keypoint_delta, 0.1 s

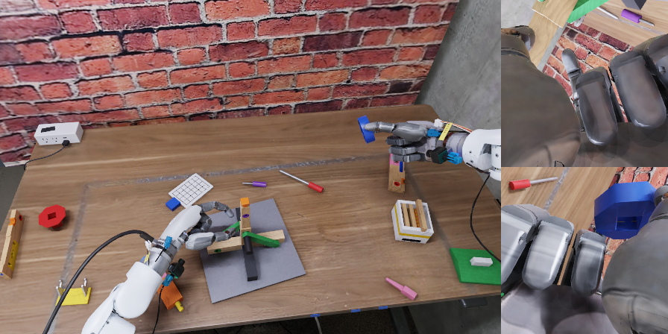R 280 569 588, -95 27 14, -30 -77 -55, 59, tips -65 -132 232, -63 -204 233, -26 -147 132, -5 -150 127, 11 -158 120. L -48 740 447, 85 50 15, -17 0 98, 32, tips -74 147 217, -72 188 217, -34 149 119, -14 153 120, 4 157 115. Camera 873, 0 76 65, 100 0 0

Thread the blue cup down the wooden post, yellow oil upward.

R501502501487466475513532523i500500500m500500500r500500500l500500500 L500500500499500504501500495i500500500m500500500l500500500
